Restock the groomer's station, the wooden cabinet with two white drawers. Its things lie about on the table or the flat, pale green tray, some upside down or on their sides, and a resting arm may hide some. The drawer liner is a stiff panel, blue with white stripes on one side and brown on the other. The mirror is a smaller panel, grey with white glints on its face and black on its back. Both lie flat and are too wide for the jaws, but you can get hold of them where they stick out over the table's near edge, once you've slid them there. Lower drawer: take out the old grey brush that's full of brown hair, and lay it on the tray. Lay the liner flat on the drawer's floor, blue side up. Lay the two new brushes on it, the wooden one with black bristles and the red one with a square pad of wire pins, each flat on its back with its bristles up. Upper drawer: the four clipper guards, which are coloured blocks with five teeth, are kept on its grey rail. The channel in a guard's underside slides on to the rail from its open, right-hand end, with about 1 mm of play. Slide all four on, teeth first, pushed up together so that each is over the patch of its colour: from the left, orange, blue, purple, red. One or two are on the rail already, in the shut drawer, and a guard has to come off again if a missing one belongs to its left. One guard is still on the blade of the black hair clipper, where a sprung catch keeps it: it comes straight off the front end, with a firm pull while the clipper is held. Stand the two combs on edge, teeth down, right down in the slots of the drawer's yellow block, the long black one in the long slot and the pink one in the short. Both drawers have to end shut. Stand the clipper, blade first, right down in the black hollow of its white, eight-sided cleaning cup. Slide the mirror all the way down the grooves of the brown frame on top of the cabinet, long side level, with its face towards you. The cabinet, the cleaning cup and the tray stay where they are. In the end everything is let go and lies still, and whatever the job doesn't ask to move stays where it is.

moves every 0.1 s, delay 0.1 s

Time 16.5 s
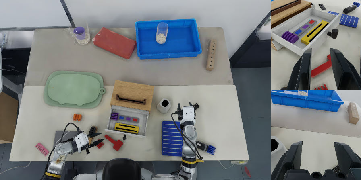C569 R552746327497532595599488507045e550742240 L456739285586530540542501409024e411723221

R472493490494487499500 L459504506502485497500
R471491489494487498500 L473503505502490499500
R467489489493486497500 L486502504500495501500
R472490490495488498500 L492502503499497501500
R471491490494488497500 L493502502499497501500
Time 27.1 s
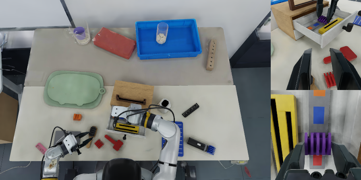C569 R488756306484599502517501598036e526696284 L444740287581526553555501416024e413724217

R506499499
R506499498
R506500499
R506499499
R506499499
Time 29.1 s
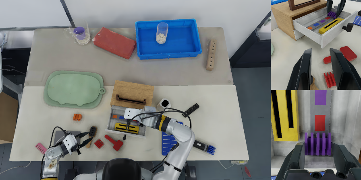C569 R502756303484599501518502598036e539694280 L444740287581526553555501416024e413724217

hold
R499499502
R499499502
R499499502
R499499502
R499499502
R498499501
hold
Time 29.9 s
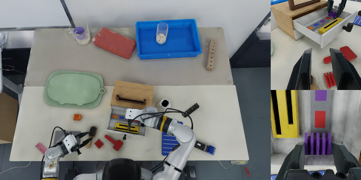C569 R503756303483599502518501598036e540694279 L444740287581526553555501416024e413724217

hold
hold
hold
R500492500 L490507509498504506527
R500485499 L481515518496507512527
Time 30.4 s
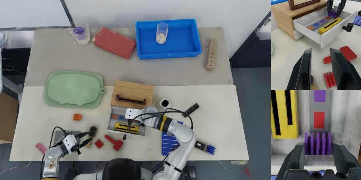C569 R502756304483599502518501598036e540694279 L444740287581527552554501416029e413724218

R500486499 L481515516496506512515
R500485499 L480520515494506512500
R499482498 L478521518494508514500
R503477496 L475521523494510519500
R507478492 L475523519493509520500
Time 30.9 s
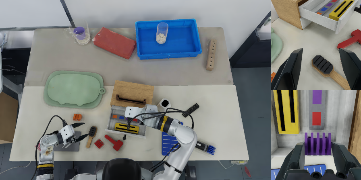C569 R503749304483599504518499598036e541690278 L437745296580543541543506410050e409724231

R516482483 L479520515494509519500
R522485475 L481517514495508517500
R521490474 L485512510496507514500
R519496471 L486509510496506514500e500488522
R519502467 L486507510497507515500e500486522
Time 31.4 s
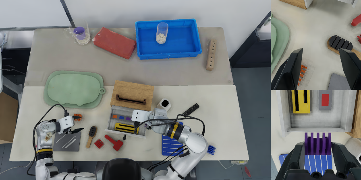C569 R511741297483598504519499598036e549685270 L430751303572563528529509405050e409722246

R519503468 L487505510497506514500
R511512467498498499490 L488505509497506514500
R506520466 L487503509497507515500
R504522468498499498490 L488502509498506514500
R498525471 L489503508498506514500
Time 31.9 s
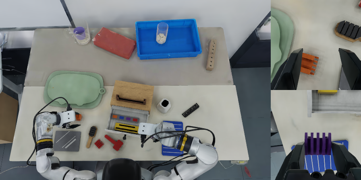C569 R517745284483599503518500598036e556687262 L427753308561577518516510402050e410718254

R492529473499500500490 L490503508498506514500e504487517
R490530473 L491501508498506514500e504486517
R489527477 L490502505497505513500
R491525481499500501490 L492502504498504510500
R492523483 L492501505499504510500
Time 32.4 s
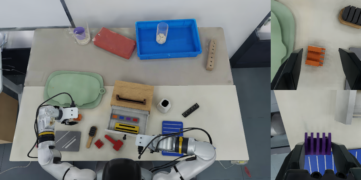C569 R513757275483599505517498598036e556691265 L424754311547587510505509401050e412714261

R493519486 L494500505499504508500
R495516488 L495499505500503507500
R497512489 L496499504500502505500e501490505
R499508491 L495500504499504509500e502488507
R500505493e501507500 L495501505498505512500
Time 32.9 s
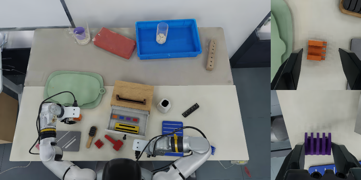C569 R510763271482598506517497599036e554696269 L423755312538592505498506400050e414713264

R501503494497500500490e502506499 L494503504498505512500
R501502495 L493504504498505514500
R501501497 L493504505499505514500
R502502496 L494503506499505514500
R502502496 L496500505500504509500
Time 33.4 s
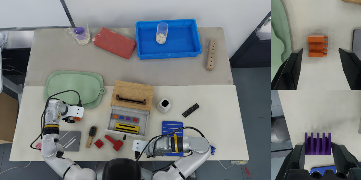C569 R510764270482598505517498598036e554698269 L422758312522598499489501401050e415711267

R502501497 L497497505501501505500
R501501498 L497495504
L498495505
L498495505
L498495505
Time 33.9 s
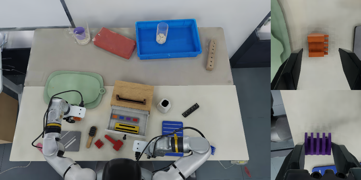C569 R511764270482598503517500598036e555698269 L422759312517598497486499401050e416711268

L498496503
L498497502
L499498501
hold
hold
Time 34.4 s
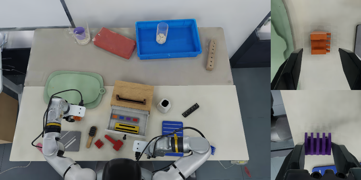C569 R511764270482598503517500599036e555698269 L421758313516599499487501401050e416710268

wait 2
R500505500
R500509500
R499511501
R499509503
R500507503
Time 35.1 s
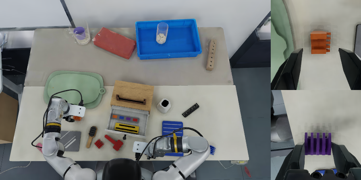C569 R511767269483598502516501599036e554700270 L421758313516599499487501401050e416710268

R500506502
R500507502
R499508502
R500505503
R499502503
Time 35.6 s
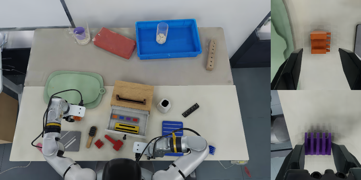C569 R511770269483598502516501599036e554702270 L421758313516599499487501401050e416710268

R500500502
hold
hold
R500499501500501500516 L500510500
R500499501500501500516 L501520499500498500500
R501494501500501500514 L502526498
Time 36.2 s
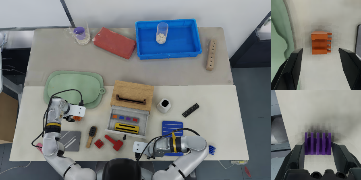C569 R511771269483598503517500599042e554702270 L421759314516599499487501401050e416711268

R501490500 L502525498
R500488499 L502520499
R500488497 L501513499
R500489497 L501507499
R500489497 L501504498
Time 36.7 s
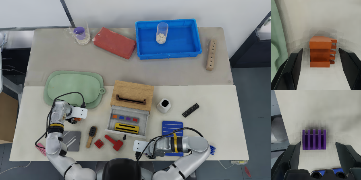C569 R511767270483598505518498598050e555700269 L422767314516599500489502401050e418714268

R500490497 L501503498
R500491498 L501502499
R500491498 L501502499e501496502
R500492498 L501502499
R500495498 L502501499
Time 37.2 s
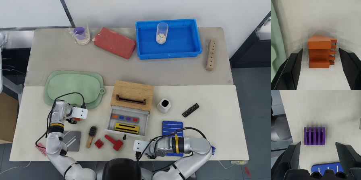C569 R511763270483598505518499598050e555697268 L421768313515599499489501401050e418714269

R500498498
hold
hold
hold
hold
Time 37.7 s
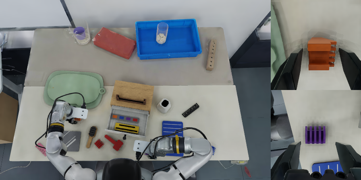C569 R511762270483598504518499598050e555696268 L422768313516599499489501401050e418713269

hold
hold
hold
R503487507499498504500 L500499501500500500460
R506474513497496509500 L500499501500500500460
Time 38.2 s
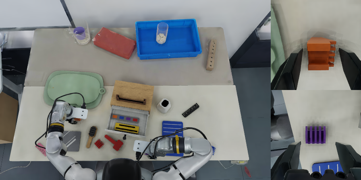C569 R511761269482598502518501598050e556696267 L422768313516599499489501401043e418713269

R508465523499495512500 L500500500500500500464
R503475516500495508500 L501501499500500500467
R500476519501494509500 L501499499499500500467
R498472521500494512500 L499497499499499500467
R499470526502496513500 L499497499
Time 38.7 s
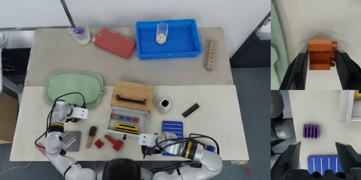C569 R513750274467594496512509599050e561691256 L422768313516599499488501401034e417713269

R491471528505494516500 L502486500500499499490
R485471530507494518500 L505475499500499498490
R480475530510494518500 L518471497500496493490
R479480527512495517500 L531473495499494488490
R483487519510496513500 L531480495499494489490e493486493
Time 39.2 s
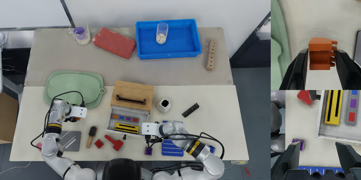C569 R508738285446584498502504600050e562691253 L424760312519598499492500400034e415710267

R484488517510497512500 L532482493498493488490e494487494
R483488515511496512500 L534483491497493487490
R484489514511496512500 L534486490496493487490
R485489513512496512500 L535482491496493486490
R485489512513496513500 L536479491495492485490
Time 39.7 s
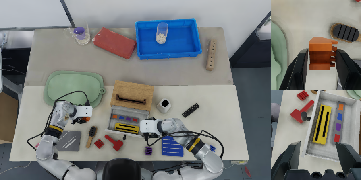C569 R501735290431573504497492600050e562693255 L438752309536593497501497400034e413705264

R487489510512497512500 L532480492496493486490
R488488509513497512500 L531478492495493486490
R489487508513496513500 L532475492494493485490
R491489507512497512500 L528479493494494487490
R492488507512497513500 L528476494494494486490
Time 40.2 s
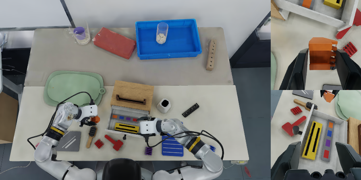C569 R496732292419558510494476597050e563695255 L451744305555583494511486402034e412704263

R491487506513496515500 L530473494492494485490
R494489505510497512500 L524478495494496488490
R494489503510496514500 L524478495493496487490
R494489503511496516500 L526476494491495485490
R494488503512496520500 L529473494488495482490
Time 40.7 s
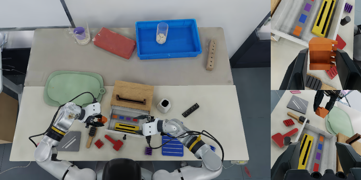C569 R493728294409539512496462592050e563699255 L460736302570571491515473405034e412703264

R494486503512496521500 L529473493487495481490
R494487502511496521500 L526475494487495481490
R494487502511497521500e496527508 L523477495486495481490
R497490502508499514500e497520504 L520481495485496481490
R499490503507500507500 L518484496486496481490
